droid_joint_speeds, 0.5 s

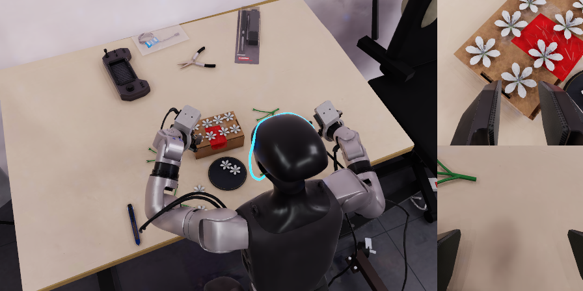R joints -8 -35 -18 -1 14 24 27, 336 -288 43, 91 13 -40, 22 -95 20, 82. L joints -59 40 -22 2 -20 64 -45, 366 75 89, 41 -57 -71, -81 -59 1, 29. Camera -301 267 1070, 52 -20 -83, -36 -93 0

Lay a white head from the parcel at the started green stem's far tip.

[0.00, 0.00, 0.00, 0.00, 0.00, 0.00, 0.00, 0.00, 0.05, -0.09, -0.05, 0.14, 0.05, -0.15, 0.05, 0.58]
